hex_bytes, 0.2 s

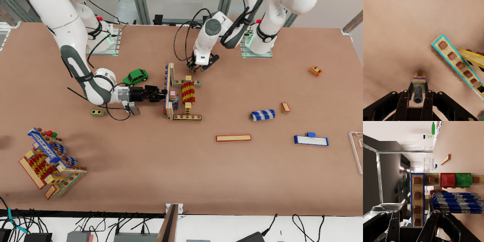R -75 760 396, 100 0 -1, 0 100 0, 53. L 74 882 657, -16 97 17, -73 0 -69, 31. Camera 935, 0 95 32, 100 0 0

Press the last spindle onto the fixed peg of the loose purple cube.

80080080080080080063A8008008008088037EC5AB
